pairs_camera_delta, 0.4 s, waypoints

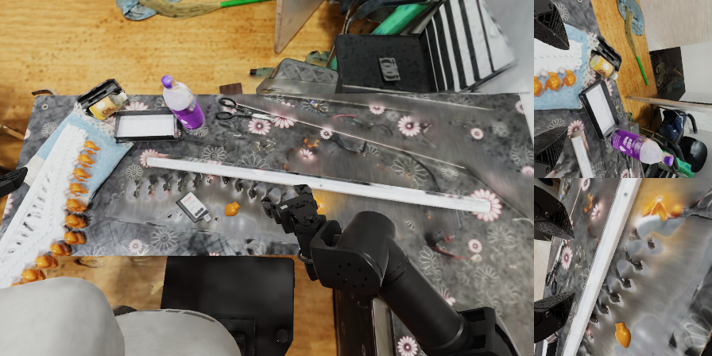R 39 38 726, -19 -29 94, -94 34 -9, 67. L -590 -47 635, 37 -56 74, 90 42 -12, 92. Camera 854, 0 -26 -96

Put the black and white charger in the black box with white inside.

R: position x=+0 y=+0 z=+0 rotation rx=+0.0 ry=+0.1 rz=+0.0 grip=+1 | L: position x=+137 y=-59 z=+19 rotation rx=+2.5 ry=+0.7 rz=+23.4
